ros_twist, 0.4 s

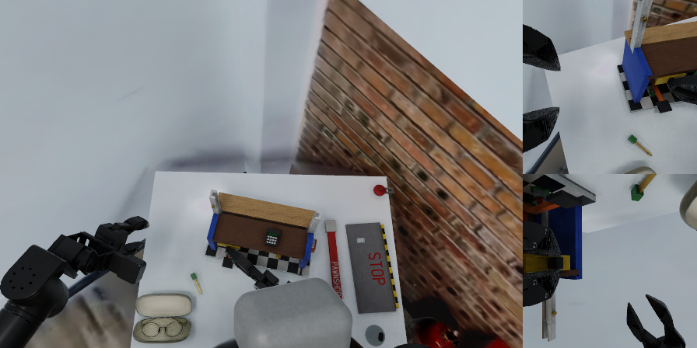R 329 121 123, 63 78 1, 0 -1 100, 16. L 350 350 225, 40 -29 -87, -80 35 -49, 47. Camera 75 47 1248, 41 -1 -91, 1 -100 2

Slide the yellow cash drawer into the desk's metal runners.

right_twist: {linear: {x: -0.002, y: 0.000, z: -0.001}, angular: {x: 0.00, y: 0.00, z: 0.00}}
right_gripper: {position: 0.027}
left_twist: {linear: {x: 0.000, y: 0.000, z: 0.000}, angular: {x: 0.00, y: 0.00, z: 0.00}}
left_gripper: {position: 0.048}
